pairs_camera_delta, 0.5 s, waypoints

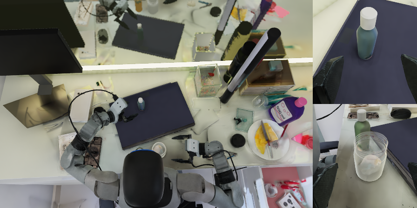R 73 190 932, -95 7 32, 6 -93 37, 82. L -110 22 990, 70 -27 66, 58 74 -32, 65. Camera 1036, -1 -36 -93

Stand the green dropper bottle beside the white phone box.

R: position x=+0 y=+0 z=+0 rotation rx=+0.0 ry=-0.2 rz=+0.2 grip=+1 | L: position x=-2 y=-8 z=+2 rotation rx=+1.0 ry=-0.5 rz=-1.4 grip=-1
